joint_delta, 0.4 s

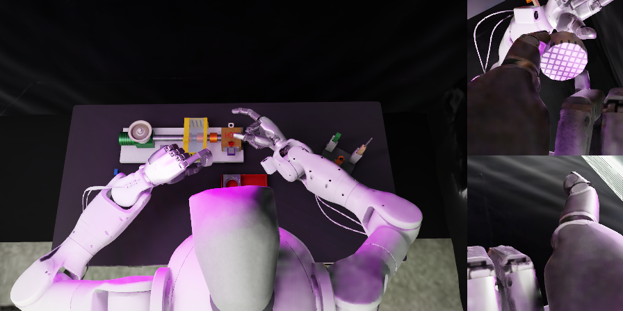R joints 58 -41 11 88 -24 -11 16, 496 -1 231, 3 99 12, -90 -2 43, 94, tips -64 -40 200, -64 -153 199, -28 -77 98, -6 -78 91, 12 -85 82. L joints 19 -65 57 114 -128 -37 22, 387 96 264, 46 -75 -48, 41 -31 86, 43, tips -50 71 198, -50 125 198, -26 79 99, -6 81 93, 13 87 83. Camera 22 17 1262, 35 -1 -94, -3 -100 0

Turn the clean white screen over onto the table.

R395536667529300708445500 L500500500500500500500484i500500500
